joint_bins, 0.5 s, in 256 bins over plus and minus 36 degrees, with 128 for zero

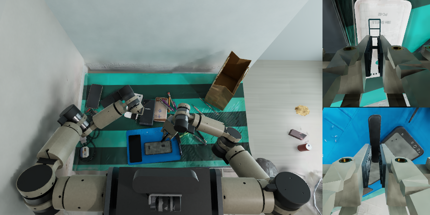R joints 153 -115 23 61 69 -94 -60, 263 -13 54, -27 24 -93, -67 -74 0, 9. L joints -144 -97 -33 71 -23 -106 -44, 419 168 52, 26 16 -95, 16 97 20, 6. Camera 72 13 1226, 30 0 -95, 2 -100 1

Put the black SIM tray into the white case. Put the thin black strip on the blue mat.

126 128 125 126 127 132 126 0 131 128 129 124 130 134 129 0
